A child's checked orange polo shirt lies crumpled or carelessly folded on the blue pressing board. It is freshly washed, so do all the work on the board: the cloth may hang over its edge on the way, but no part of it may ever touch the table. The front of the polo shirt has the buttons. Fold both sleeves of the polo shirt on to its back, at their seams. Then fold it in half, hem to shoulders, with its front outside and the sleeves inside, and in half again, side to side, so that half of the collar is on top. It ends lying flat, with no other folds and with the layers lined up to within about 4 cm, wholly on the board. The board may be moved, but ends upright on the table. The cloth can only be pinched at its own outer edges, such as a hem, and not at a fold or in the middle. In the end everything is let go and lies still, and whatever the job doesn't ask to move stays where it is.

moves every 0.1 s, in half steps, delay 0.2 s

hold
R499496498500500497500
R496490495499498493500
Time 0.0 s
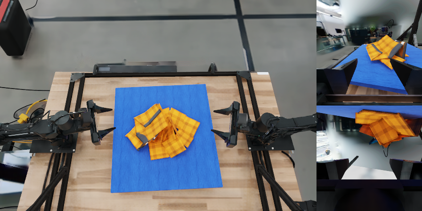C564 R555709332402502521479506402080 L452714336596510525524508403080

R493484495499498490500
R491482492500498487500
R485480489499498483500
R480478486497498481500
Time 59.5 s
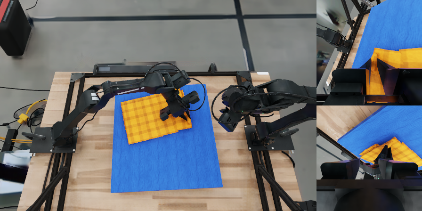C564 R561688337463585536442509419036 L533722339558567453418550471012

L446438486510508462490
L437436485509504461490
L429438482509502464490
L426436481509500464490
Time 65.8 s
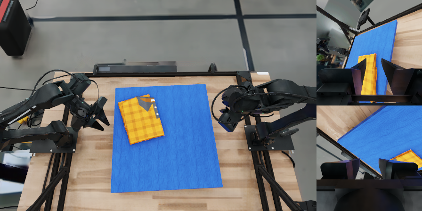C564 R561688337463585536442509419036 L448703322571555456431567472035

done
